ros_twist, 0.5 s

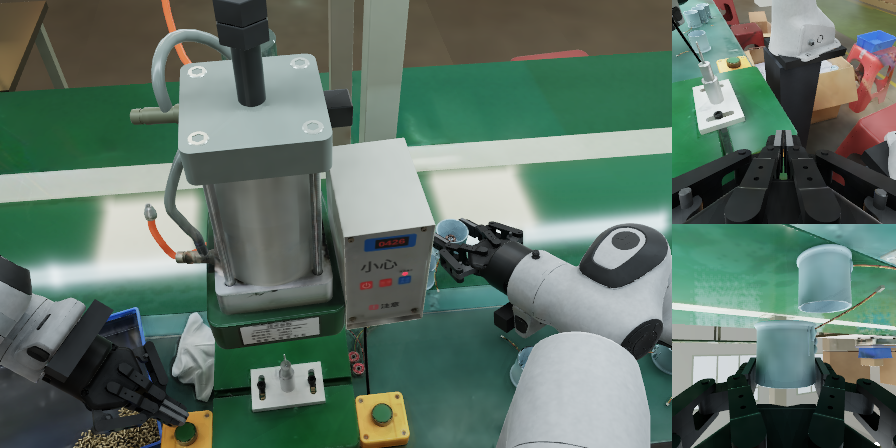R 456 -280 113, 84 44 -31, -46 89 0, 48. L 200 148 121, -36 -77 -53, -91 42 0, 1. Camera -147 -20 844, 66 -8 -75, -12 -99 0

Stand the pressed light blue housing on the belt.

right_twist: {linear: {x: 0.139, y: -0.038, z: -0.015}, angular: {x: 0.00, y: -0.01, z: -0.18}}
right_gripper: {position: 0.008}
left_twist: {linear: {x: 0.000, y: 0.000, z: 0.000}, angular: {x: 0.00, y: 0.00, z: 0.00}}
left_gripper: {position: 0.000}
